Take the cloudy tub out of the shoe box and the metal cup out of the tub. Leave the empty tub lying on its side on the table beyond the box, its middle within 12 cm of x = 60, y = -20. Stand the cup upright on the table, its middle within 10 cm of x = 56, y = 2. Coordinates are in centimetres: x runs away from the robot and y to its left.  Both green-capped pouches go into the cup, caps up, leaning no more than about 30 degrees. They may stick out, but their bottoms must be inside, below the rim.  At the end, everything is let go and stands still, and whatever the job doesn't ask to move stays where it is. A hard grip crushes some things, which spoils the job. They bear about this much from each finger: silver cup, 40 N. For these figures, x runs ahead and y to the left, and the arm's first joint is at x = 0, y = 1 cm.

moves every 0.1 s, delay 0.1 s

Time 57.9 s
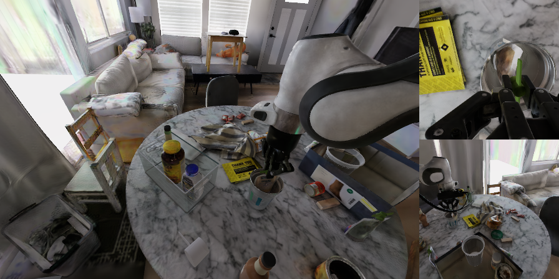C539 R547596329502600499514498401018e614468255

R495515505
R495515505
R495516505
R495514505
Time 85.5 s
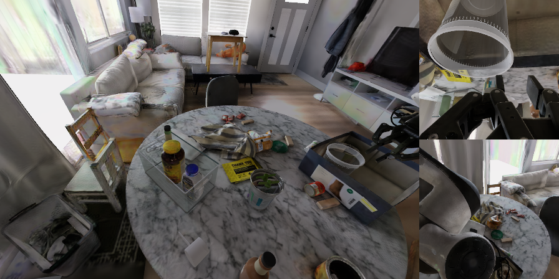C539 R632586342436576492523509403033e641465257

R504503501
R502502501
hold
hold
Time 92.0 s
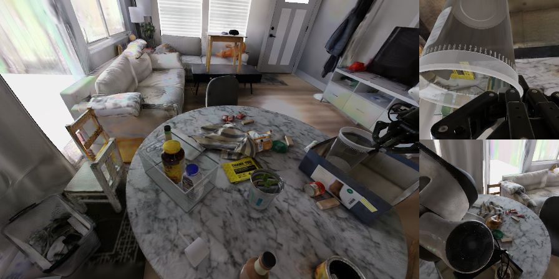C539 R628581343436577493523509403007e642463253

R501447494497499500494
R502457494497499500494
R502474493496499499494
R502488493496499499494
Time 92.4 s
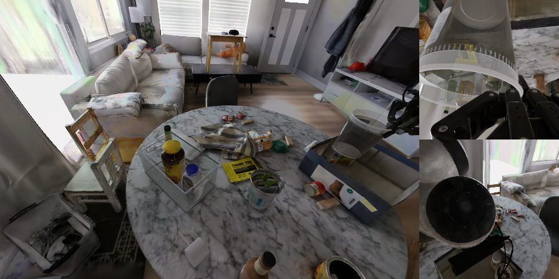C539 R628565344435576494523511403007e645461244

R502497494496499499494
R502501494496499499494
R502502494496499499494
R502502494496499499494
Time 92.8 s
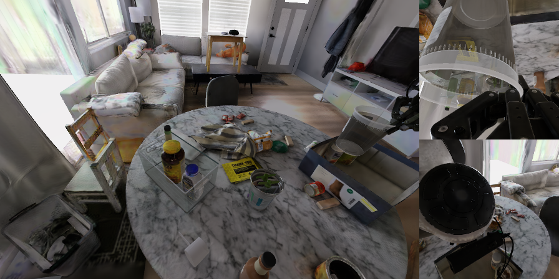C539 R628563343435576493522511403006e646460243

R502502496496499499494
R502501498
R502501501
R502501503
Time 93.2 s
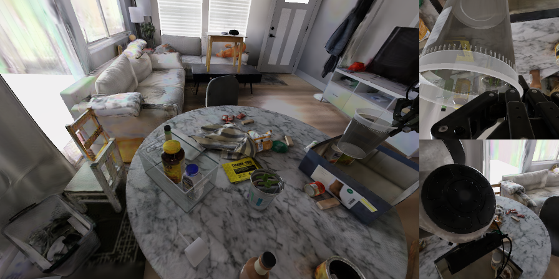C539 R628563341436576491523508403006e646460243

R501501503
R501501502
hold
hold
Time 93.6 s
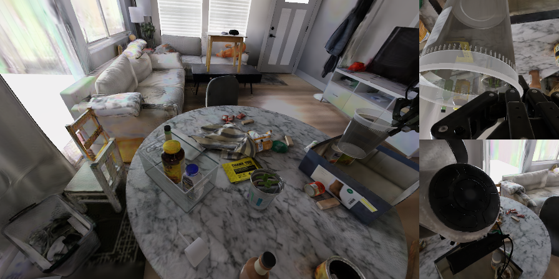C539 R628563342436576490523507403006e646461244

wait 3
R497500500502498498494
R495501501504497496494
R490502502507493492494
R485503504510490488494
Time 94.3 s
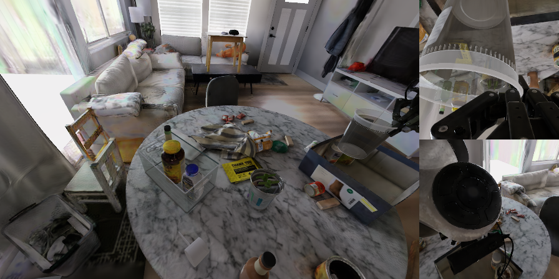C539 R629564342438577489525506403006e645461244

R480503506514488485494
R477503506516486483494
R476503504516486483494
R477503502516486483494
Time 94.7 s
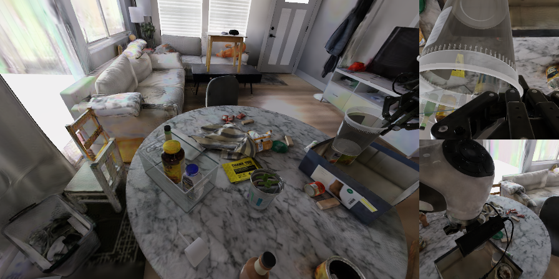C539 R625565345452587489540510409006e644460242

R478504501516487483494
R478504501517487484494
R478504500517486484494
R477504500517486484494
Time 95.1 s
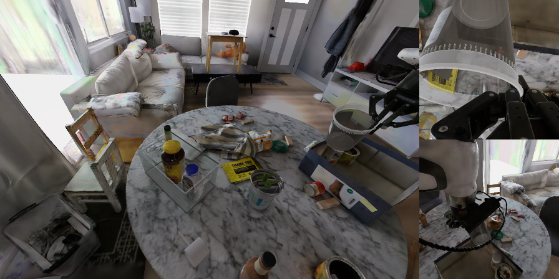C539 R619566347471596495556513418006e643460239

R477504500517486484494
R477503500517486485494
R477503500516485485494
R477503500516485485494
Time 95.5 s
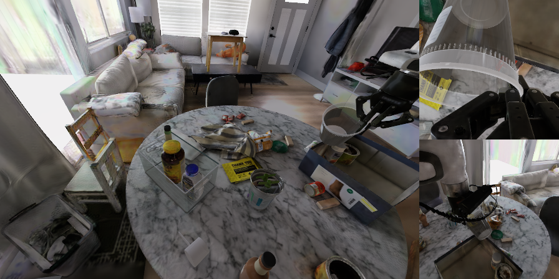C539 R614568349490599506570511429006e642459236

R476503500516485485494
R475504500516485485494
R475504500516484486494
R475505500516484486494
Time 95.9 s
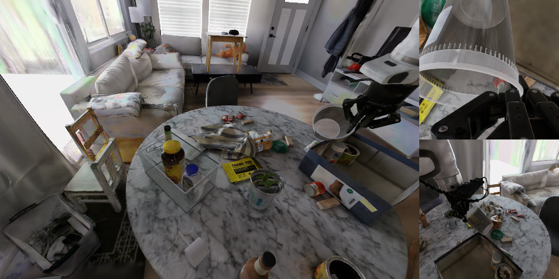C539 R609569350507598519581505442006e640459235

R476507501515484486494
R475509501515484486494
R475513502515484486494
R474516502514484487494
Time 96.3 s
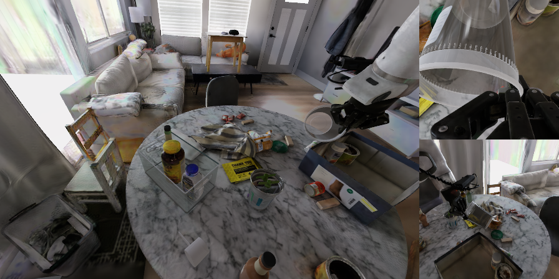C539 R604570352522591534590495456006e638459235

R473522502513483487494
R472525502512483487494
R471535501512483487494
R470544500511483488494
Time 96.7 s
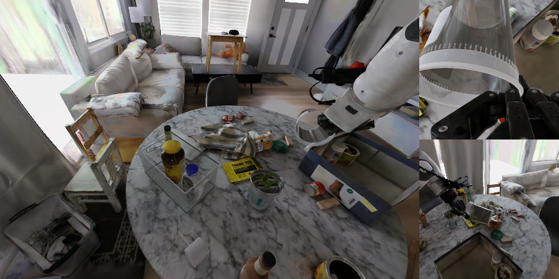C539 R599574355532580551593483468006e634460239

R475538498507488492494
R481543495503492496494
R486544496501495498494
R487548497501495499494
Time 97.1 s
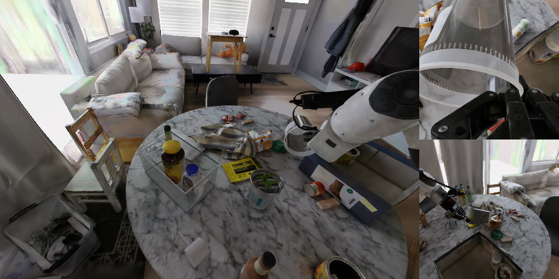C539 R595585355534572561594476477006e629462247

R488539497500496499494
R487542496
R487545495
R487547494
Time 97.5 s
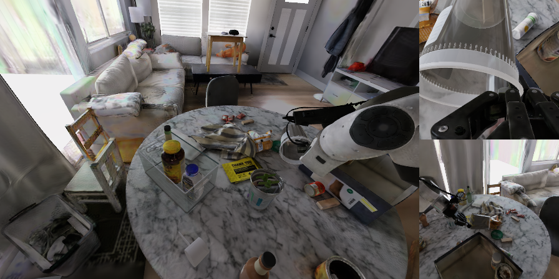C539 R595596356534570563594474479006e625465255

R487548493
R488546493
R488539493
R488533493
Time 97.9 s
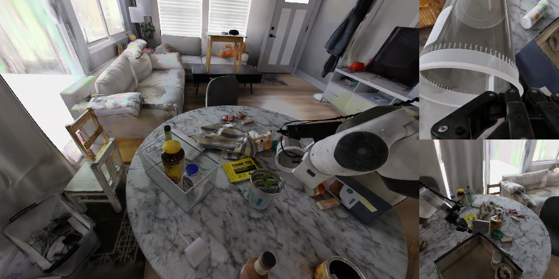C539 R595608356534570563594473479006e621470263

R489528493
R489525493
R490519492
R491513491
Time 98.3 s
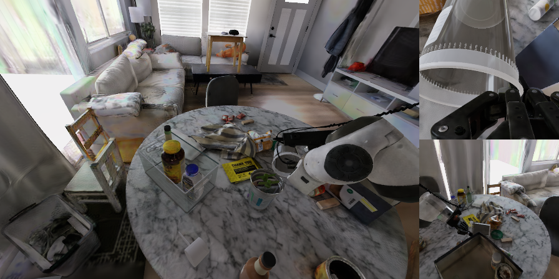C539 R594614357534570563594473479006e618473268

R491509491499498502523
R492506491499498502523
R492505490499498502522
R492506489498498501513
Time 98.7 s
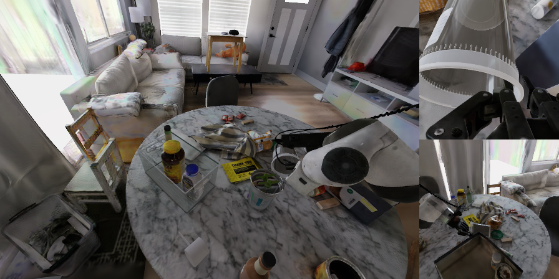C539 R594616357534569564594474478021e617475269

R493506489
R496505491
R499504493
R501502495
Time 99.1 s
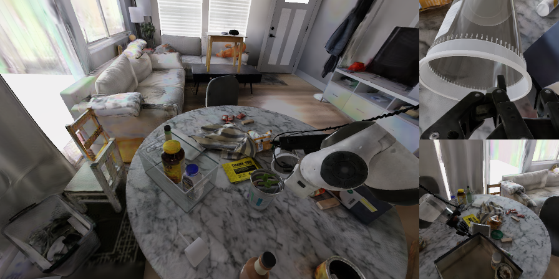C539 R592617355533570564594474480029e616475269

R501501497
hold
hold
hold
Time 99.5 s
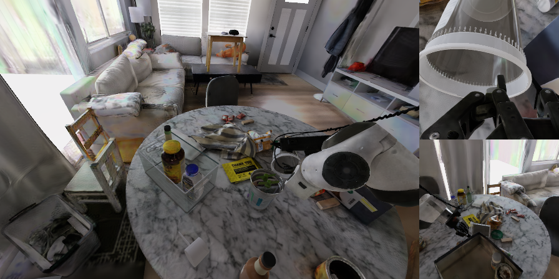C539 R592618355532571563595474481029e616475269

R498491494
R495485489
R492474481
R489464475
R489450473
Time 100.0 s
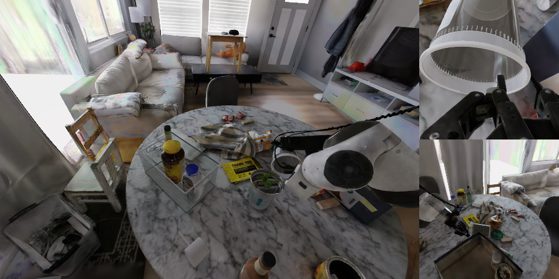C539 R590615352532571562595476480029e617473266

R491439474
R497428480501499498523
R502422485502500497523
R507423489502500496540
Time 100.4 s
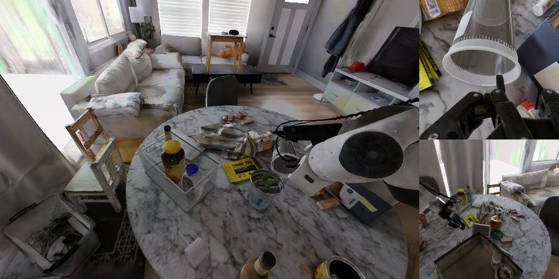C539 R585601347530573562596478480036e622466255

R509427491501500496535
R510440491501500496538
R510452492500500495529
R509471492500500495520
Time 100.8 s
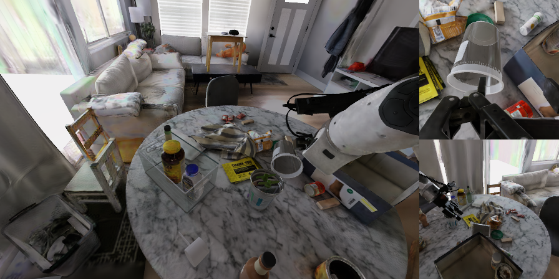C539 R585581346529572563596479480073e629461241

R508485492499500495511
R507494493499500495500
R506498494499501495500
R506498496499501496500
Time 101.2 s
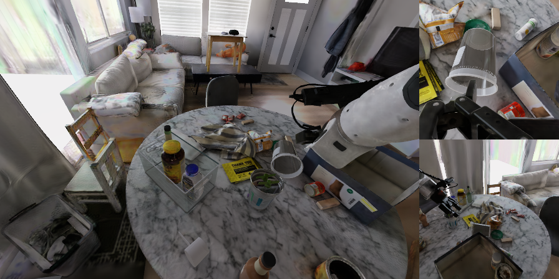C539 R586576345529571564596479481088e632460236

R505497496499501496500
R503497497500500497500
R502496498
R501497499
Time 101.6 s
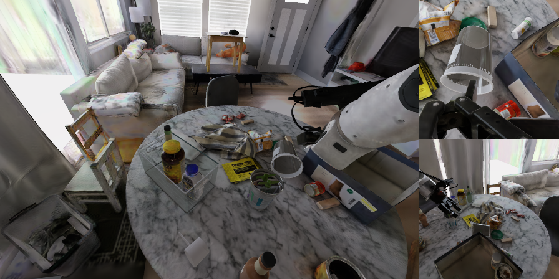C539 R587576345531571563595476480088e632459236

R501498500
hold
hold
hold
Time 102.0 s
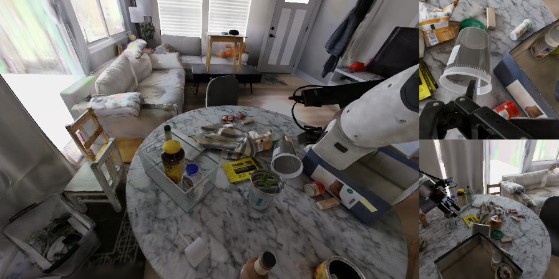C539 R587575344532571563595475480088e632459235

hold
hold
hold
hold
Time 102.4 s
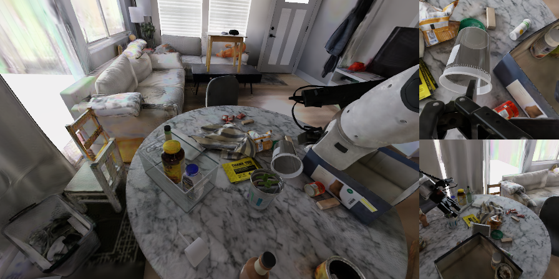C539 R587575344532571563595475480088e632459235

hold
hold
hold
hold
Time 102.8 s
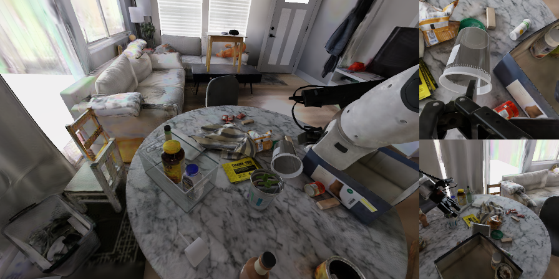C539 R587575344532571563595475480088e632459235

hold
hold
hold
hold
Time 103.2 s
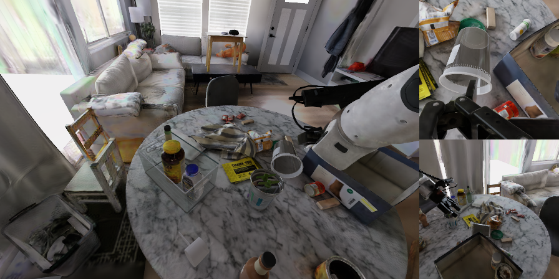C539 R587575344532571563595475480088e632459235

done
